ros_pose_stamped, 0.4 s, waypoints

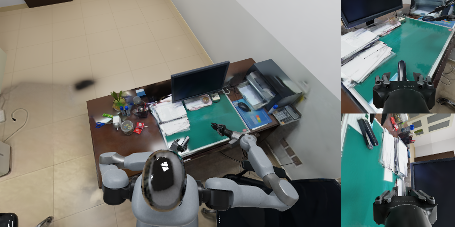R 527 -304 171, 63 66 -40, 40 17 90, 22. L 406 -96 91, 66 -40 -64, -52 -85 0, 66. Camera -110 -22 1357, 52 2 -86, 5 -100 0
right_pose: {position: {x: 0.5267, y: -0.3039, z: 0.1709}, orientation: {x: 0.377, y: 0.747, z: 0.524, w: 0.160}}
right_gripper: {position: 0.0219}
left_pose: {position: {x: 0.4064, y: -0.0956, z: 0.0913}, orientation: {x: 0.872, y: -0.244, z: 0.409, w: 0.115}}
left_gripper: {position: 0.0656}

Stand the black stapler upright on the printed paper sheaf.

right_pose: {position: {x: 0.5267, y: -0.3039, z: 0.1708}, orientation: {x: 0.377, y: 0.747, z: 0.524, w: 0.160}}
right_gripper: {position: 0.0220}
left_pose: {position: {x: 0.4170, y: -0.1056, z: 0.0682}, orientation: {x: 0.870, y: -0.248, z: 0.410, w: 0.115}}
left_gripper: {position: 0.0603}
